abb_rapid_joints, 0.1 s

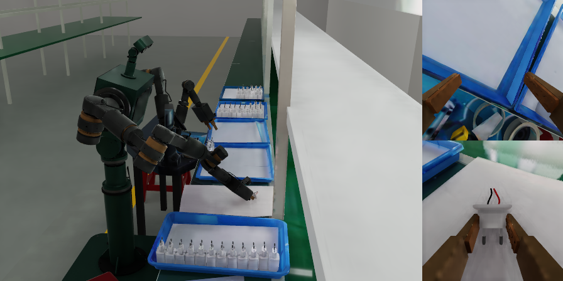R joints 0 50 158 91 -158 17 68, 578 -257 25, 58 47 -67, 60 -80 -5, 27. L joints -120 -114 106 -153 42 134 -13, 356 431 81, 50 3 -86, 51 -82 27, 72. Camera 591 -1836 836, -10 93 -34, 99 11 0
T_ROB_R: MoveAbsJ [0.3,49.8,157.5,90.9,-158.0,17.4,67.6], vmax, fine, tool0;
T_ROB_R: g_MoveTo 27.4;
T_ROB_L: MoveAbsJ [-120.3,-114.0,105.6,-153.3,41.7,134.0,-12.5], vmax, fine, tool0;
T_ROB_L: g_MoveTo 72.0;

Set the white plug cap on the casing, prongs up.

T_ROB_R: MoveAbsJ [8.5,52.5,149.4,87.8,-142.9,13.8,67.1], vmax, fine, tool0;
T_ROB_R: g_MoveTo 16.9;
